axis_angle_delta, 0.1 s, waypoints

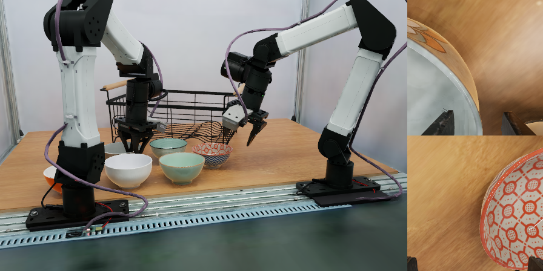R 180 -105 100, 19 23 -95, 61 73 30, 64. L 235 176 60, 3 10 -99, -77 -64 -9, 30. Camera -742 226 371, 94 -24 -26, -24 -97 0

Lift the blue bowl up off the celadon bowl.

right position: 1.3 1.2 -4.0; rotation: 0.65 -0.76 -0.08 1.3; gripper: 6.2
left position: -0.2 -1.0 5.0; rotation: -0.63 -0.78 -0.08 2.5; gripper: 3.2
